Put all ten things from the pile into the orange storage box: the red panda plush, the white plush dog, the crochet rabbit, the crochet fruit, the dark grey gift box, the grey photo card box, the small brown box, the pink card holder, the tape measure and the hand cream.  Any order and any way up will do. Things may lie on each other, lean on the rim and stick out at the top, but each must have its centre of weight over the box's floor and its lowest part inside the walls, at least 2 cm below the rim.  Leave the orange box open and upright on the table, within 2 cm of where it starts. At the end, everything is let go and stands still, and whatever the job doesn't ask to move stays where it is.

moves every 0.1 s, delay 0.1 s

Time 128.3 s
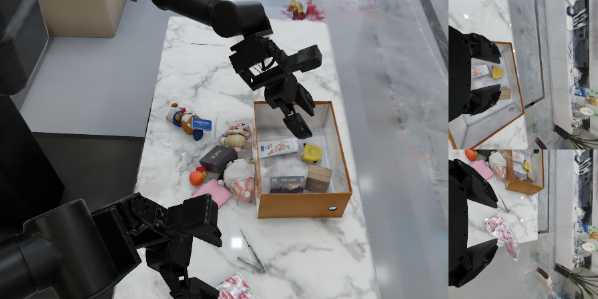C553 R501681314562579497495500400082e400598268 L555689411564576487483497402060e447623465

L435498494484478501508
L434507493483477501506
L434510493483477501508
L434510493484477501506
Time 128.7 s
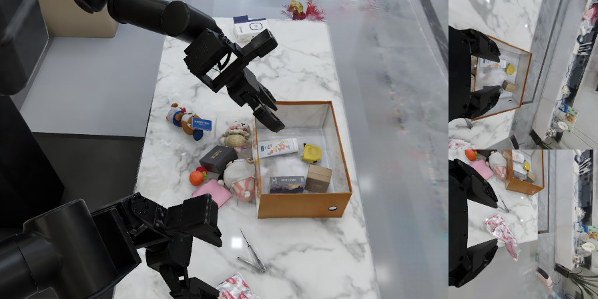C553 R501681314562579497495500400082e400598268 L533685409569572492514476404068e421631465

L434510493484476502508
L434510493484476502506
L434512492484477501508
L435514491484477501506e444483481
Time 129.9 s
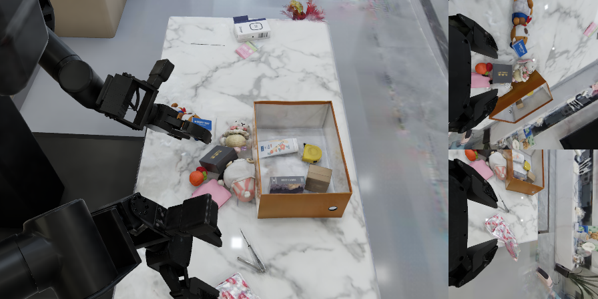C553 R501681314562579497495500400082e400598268 L488703406569572506563444446083e381628449

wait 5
L507512496
L515524493
L518527493e528512493
L518523495e530511497
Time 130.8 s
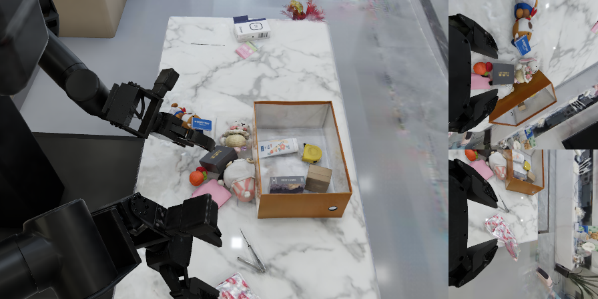C553 R501681314562579497495500400082e400598268 L491710404569572506563444446083e385629446

L515519494
L513517494
L507509496500500500478e515504499
L504502500500500500478e509502504
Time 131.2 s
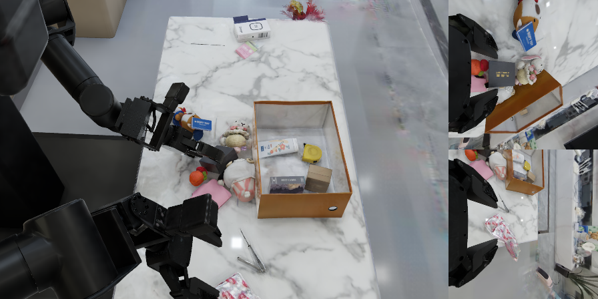C553 R501681314562579497495500400082e400598268 L496717401569572506563444446082e393632444

L501500500501501499481
L499501500500500500489
L499501500500500500489
L499501500500500500489
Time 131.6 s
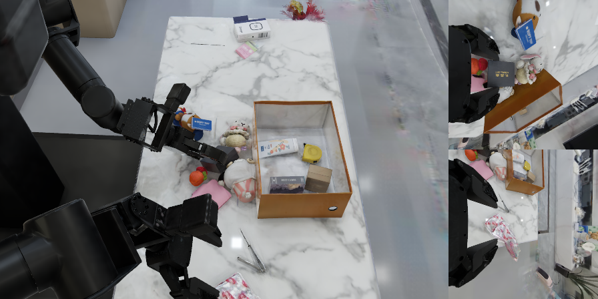C553 R501681314562579497495500400082e400598268 L497717401570571506562444445073e395633446

L492490504
L485479507
L479469510e486494532
L475465510e486492536
L480471506
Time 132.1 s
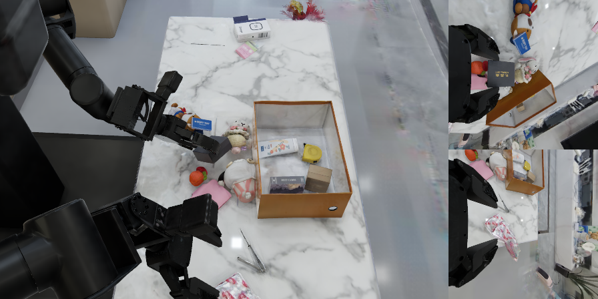C553 R501681314562579497495500400082e400598268 L491708405569572507563444446073e391631452

L485480503
L492490503
L497497502
hold
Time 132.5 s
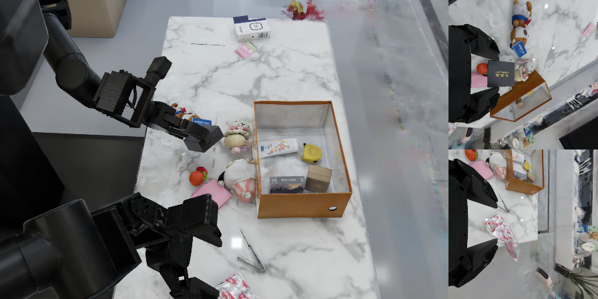C553 R501681314562579497495500400082e400598268 L487701406570572506562444446073e387629459

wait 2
L502484500501504502490
L504469499502508504490
L518453497504515507490
L528446494505520510490
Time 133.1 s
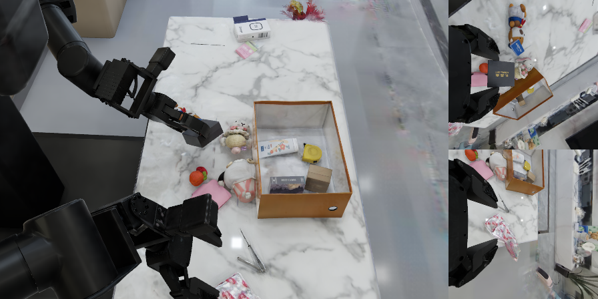C553 R501681314562579497495500400082e400598268 L486694406565576502561450439073e391628465

L547453494505524509490
L555468492505526509490
L561481495507526509490e581497505
L563489494507525510490e585492494
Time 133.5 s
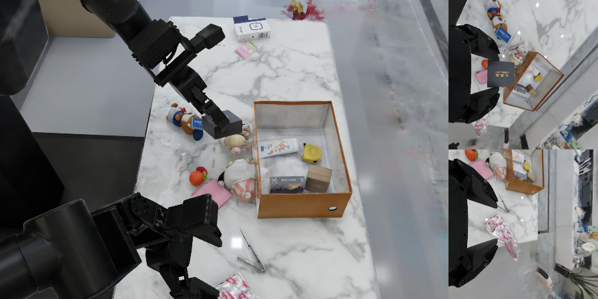C553 R501681314562579497495500400082e400598268 L501682402548587488543465417073e416627476

L564495493507525511490
L565496493507525511490
L559514493506522510490
L553531493505519508490
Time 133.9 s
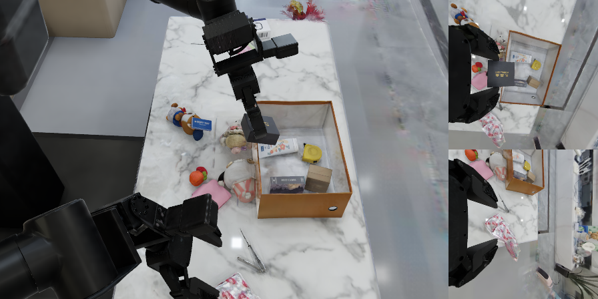C553 R501681314562579497495500400082e400598268 L523683399526595483514478403073e449621470

L532550498504510505490
L519557500502503501490
L505555502
L502546502
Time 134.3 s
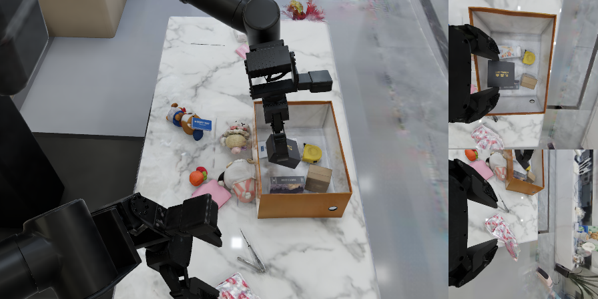C553 R501681314562579497495500400082e400598268 L535703397518597482502481402073e466613457

L504530500
L502521500
L502510500501500500514
L501502500501500500511
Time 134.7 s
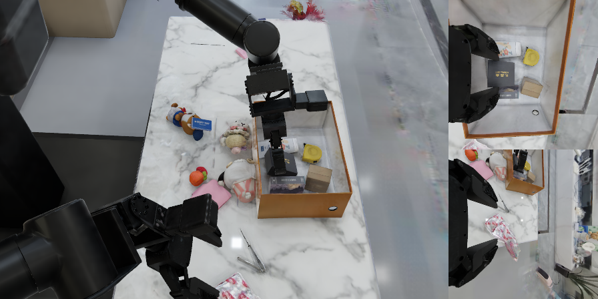C553 R501681314562579497495500400082e400598268 L535716397518597483502482402073e468612450

L501499500500500500509
L501499500500500500506
hold
hold
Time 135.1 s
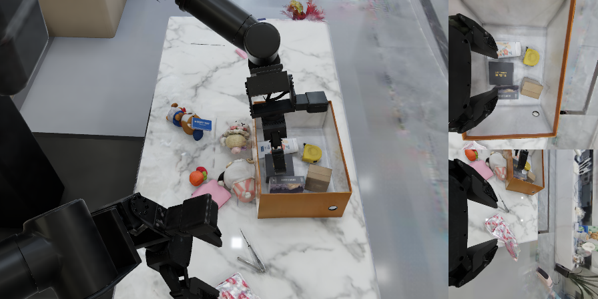C553 R501681314562579497495500400082e400598268 L536716397517597483502483402083e468612450

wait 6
L498483500499500498500
L496467499498500497500
L491450498497499495500
L486440496496499494500
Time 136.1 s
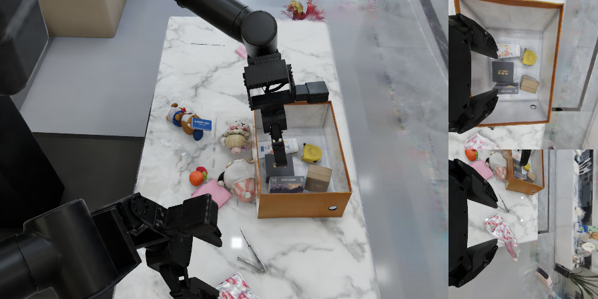C553 R501681314562579497495500400082e400598268 L535706397521596483502482402083e464614456

L470447484493491497500
L456461477491483500500
L439487466489479505500
L436504464489476508500
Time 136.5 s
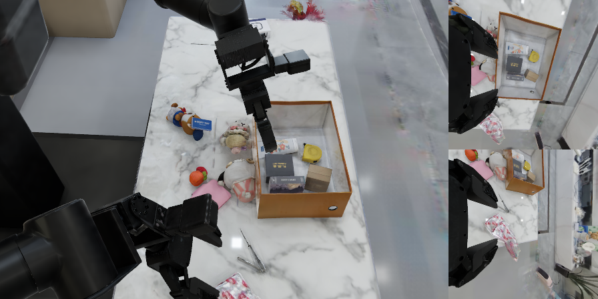C553 R501681314562579497495500400082e400598268 L524686391528594478518473405083e449622465

L433510461489474509500
L433509460489474509500
L435518463494475512500
L437527465499477515500
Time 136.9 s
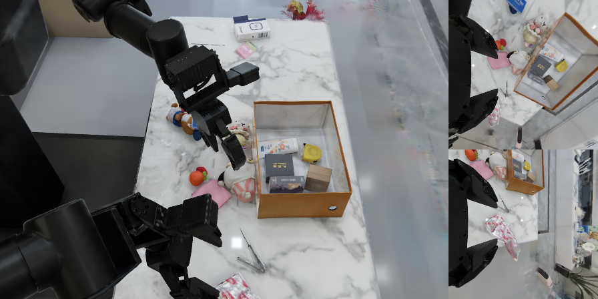C553 R501681314562579497495500400082e400598268 L500689376526593476554465424083e427633455

L456537475508484518500
L472545486516492521500e527496456
L494534496515496514500e547492476
L504520499511500508500
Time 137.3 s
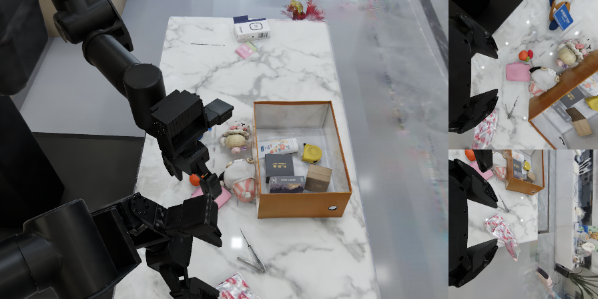C553 R501681314562579497495500400082e400598268 L483705368505600493575491434083e423634438

L503509501506501504500
L503502500
hold
hold
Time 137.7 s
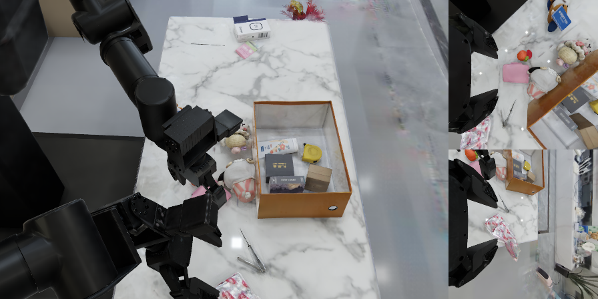C553 R501681314562579497495500400082e400598268 L484708368500600500574500433083e433632435

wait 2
L499515501
L499530501
L498534503
L501530502
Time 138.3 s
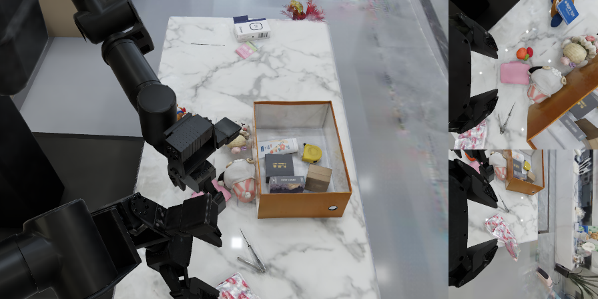C553 R501681314562579497495500400082e400598268 L484716368500600499575500434083e435631435

L502525502
L502521503
L501511502501500499477
L501503502501500499477
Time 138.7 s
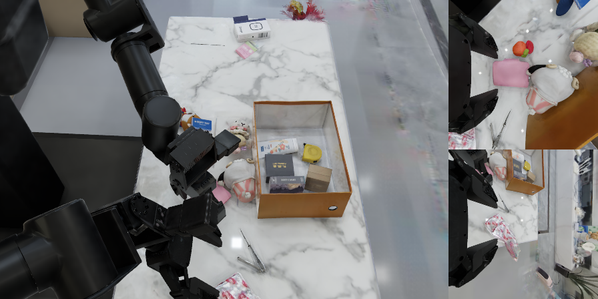C553 R501681314562579497495500400082e400598268 L484726368500600500575500434082e440629434

L500500500500500500480
L500500500500500500489
L500500500500500500491
L500501500500500500491
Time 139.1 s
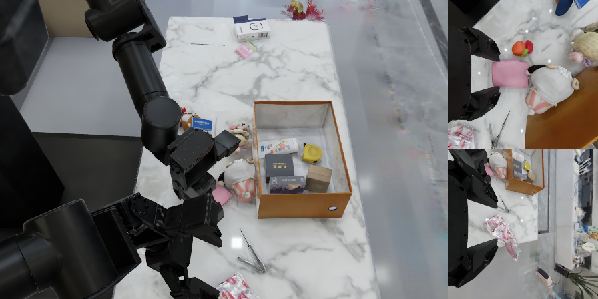C553 R501681314562579497495500400082e400598268 L484726368500600500575500434069e441629434

L500501500500500500491
L499487498496500497490
L497474496492500493490
L493463495489501491490
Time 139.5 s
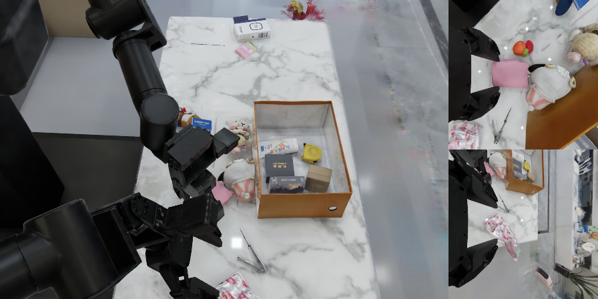C553 R501681314562579497495500400082e400598268 L485722367503600496575495434069e440630438

L491458493487501490490
L492466494490500492490
L493477497493500495490
L496489498497500498490e500499510
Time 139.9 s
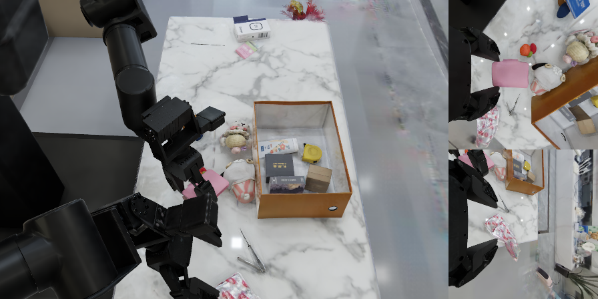C553 R501681314562579497495500400082e400598268 L483708365516597482573476436069e434632450

L498497501e503499505
hold
hold
hold
